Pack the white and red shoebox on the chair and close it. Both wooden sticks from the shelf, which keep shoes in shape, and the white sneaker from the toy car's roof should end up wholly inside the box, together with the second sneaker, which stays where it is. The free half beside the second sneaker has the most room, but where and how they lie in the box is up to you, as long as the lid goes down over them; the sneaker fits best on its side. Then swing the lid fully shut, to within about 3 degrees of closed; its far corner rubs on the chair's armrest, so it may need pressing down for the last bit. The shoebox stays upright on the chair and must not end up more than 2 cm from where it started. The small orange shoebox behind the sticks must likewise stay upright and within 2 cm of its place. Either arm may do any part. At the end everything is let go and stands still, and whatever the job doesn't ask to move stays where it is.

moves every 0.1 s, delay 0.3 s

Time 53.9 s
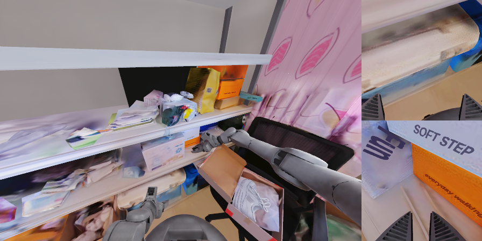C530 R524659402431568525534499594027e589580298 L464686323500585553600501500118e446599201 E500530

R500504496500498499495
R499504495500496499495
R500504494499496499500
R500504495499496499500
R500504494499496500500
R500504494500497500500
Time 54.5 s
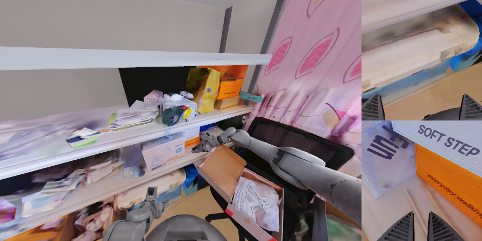C530 R524659401431568523531499595022e588580298 L464686323500585553600501500118e446599201 E500530

R500504495500498499500
R500505495499497499496
R499505494499497499500
R499505494499497499500
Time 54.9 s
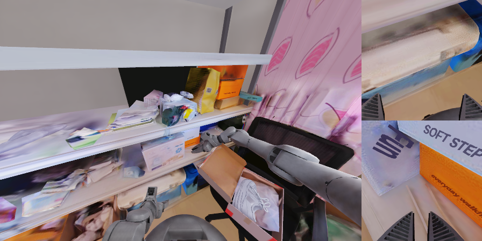C530 R524659400430568520527499596022e585579300 L464686323500585553600501500118e446599201 E500530

R500505494499497499500
R499505494499497499500
R499505493499497499500
R499505493499496500500
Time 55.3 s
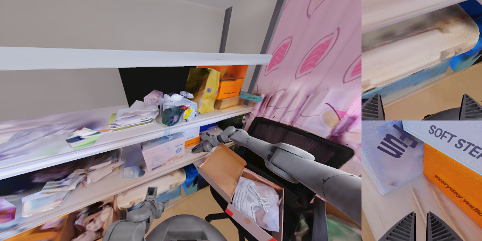C530 R523659399429568518523499597017e583578302 L464686323500585553600501500118e446599201 E500530

R500505493499496500500
R499505493499497499500e493497504
R499505494e501500500
R501505495
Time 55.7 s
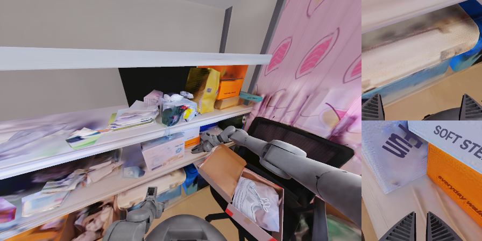C530 R523659399428568515520499598017e579577304 L464686323500585553600501500118e446599201 E500530

R503504497499500499495
R502505497499500499495
R502505498499500499495
R502505499499501499495
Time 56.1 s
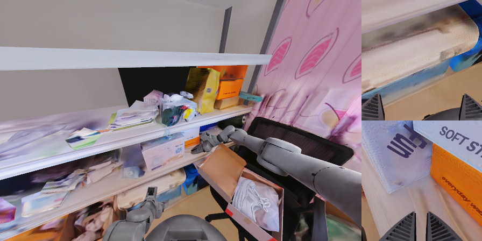C530 R522659397428568513516499599016e577576305 L464686323500585553600501500118e446600201 E500530

R502504500500501499495
R503504499500501500496
R502505498e497502500
R501504498e495501500
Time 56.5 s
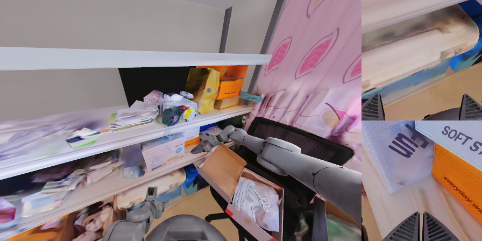C530 R522659397428569513516499599004e577576305 L464686323500585553600501500118e446600201 E500530

R501505497
R500505496498500500508
R500505497
R500504497e505501498
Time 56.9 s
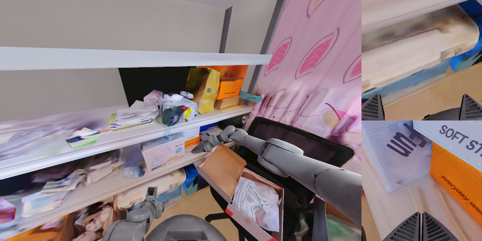C530 R523659398428568514517498599003e577576305 L464686323500585553600501500118e446600201 E500530

R500504497e510503496
R500500500500500500500
R500500500500500500500
R497508492
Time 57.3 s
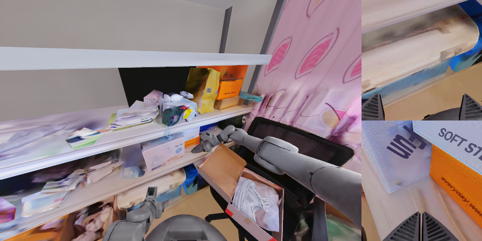C530 R522659397428568513516499599003e575575306 L464686323500585553600501500118e446600201 E500530

R498505495
R498502498
R500502499
R501502500
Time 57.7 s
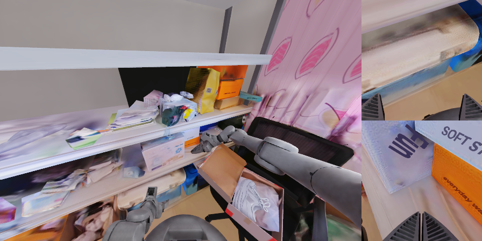C530 R522659397427568512516499599003e575575306 L464686323500585553600501500118e446600201 E500530

hold
hold
Re504500499
Re505501499
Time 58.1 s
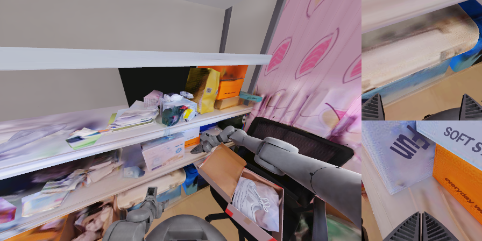C530 R521659397427568512516499599003e575576306 L464686323500585553600501500118e446600201 E500530

R503501501
R502502500
R502502500
hold
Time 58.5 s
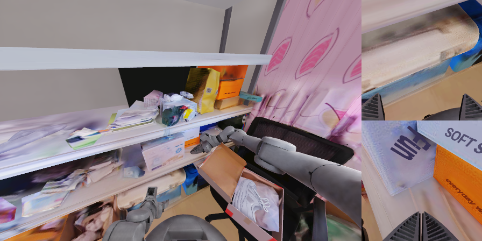C530 R520665398427567512516500599003e574581307 L463691325500585553600501499118e445605203 E500530

hold
hold
hold
hold
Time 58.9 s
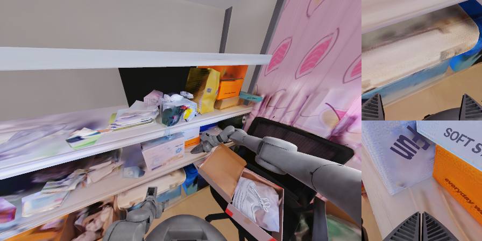C530 R521659397427567512516499599003e576575306 L464686323500585553600501500118e446600201 E500530

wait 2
R501497500500501500500
R503493500500503499500
R506491499499503499500
R507491498499503499500
R503492500
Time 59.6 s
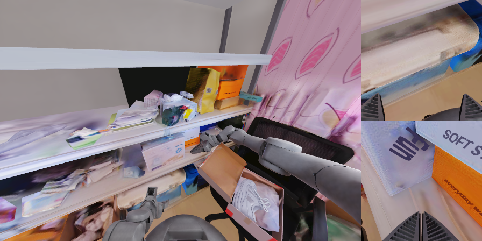C530 R521658397428568513517499599003e580575305 L464686323500585553600501500118e446600201 E500530

R503495500
R502495501
R500495501500502501500
R500496502
